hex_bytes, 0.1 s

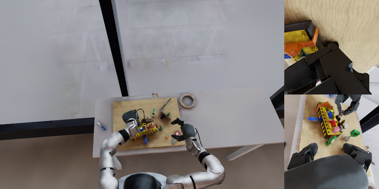R 147 1024 353, -76 59 28, -1 -44 90, 54, tips -14 43 129, -15 106 126, -47 34 57. L -54 1085 431, 50 86 7, -15 1 99, 12, tips 22 68 118, 27 88 123, 51 33 44. Camera 1173, -2 87 49, 100 2 0

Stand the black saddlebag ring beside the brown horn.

8008008008008008005EA80080080080080080080080080080080080080F7F7813FFF800800800800800800800800800
